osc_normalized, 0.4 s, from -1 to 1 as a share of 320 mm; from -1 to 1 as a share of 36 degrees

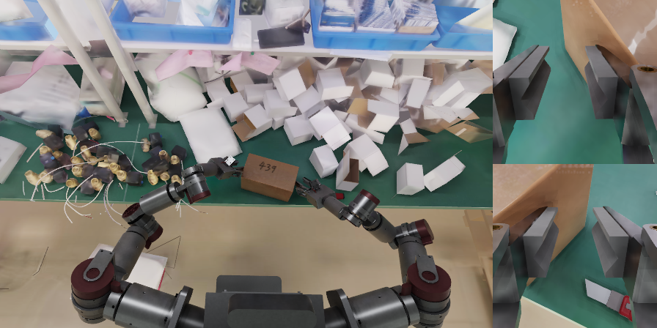R 470 -194 116, 63 29 -72, 42 -91 0, 26. L 539 74 116, 43 -44 -79, -71 -70 0, 26. Camera 13 55 1274, 42 -1 -91, 2 -100 2

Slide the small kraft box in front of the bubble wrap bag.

[0.003, 0.009, 0.003, 0.000, 0.000, 0.000, 0.38, 0.001, -0.003, 0.000, 0.000, 0.000, 0.000, 0.38]
